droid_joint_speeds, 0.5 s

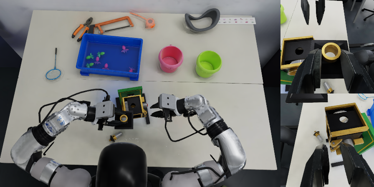R joints -90 -85 79 -7 69 9 60, 263 -82 255, -2 83 -56, 100 2 0, 24. L joints -70 80 -35 -30 -77 39 -44, 224 26 293, 2 -87 -50, -100 -2 0, 26. Camera 24 -32 1079, 35 0 -94, 2 -100 1

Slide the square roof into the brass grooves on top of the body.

[0.00, 0.00, 0.00, 0.00, 0.00, 0.00, 0.00, 0.70, -0.05, -0.31, -0.11, -0.05, 0.02, 0.11, 0.32, 1.00]
